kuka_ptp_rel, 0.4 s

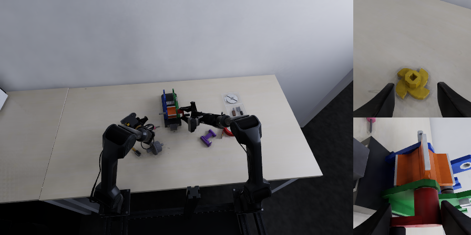R joints 17 132 -67 -57 -50 -39, 450 -17 71, 48 81 -33, 49 7 87, 51. L joints -30 120 -49 -87 -53 29, 404 278 59, 66 56 -51, 66 -75 2, 46. Camera -173 20 1005, 54 0 -84, -2 -100 -1

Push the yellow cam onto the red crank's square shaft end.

R: GRIP(9.8)
L: PTP_REL {A1 1.25, A2 1.36, A3 -0.38, A4 2.06, A5 0.55, A6 -1.79}
L: GRIP(46.8)
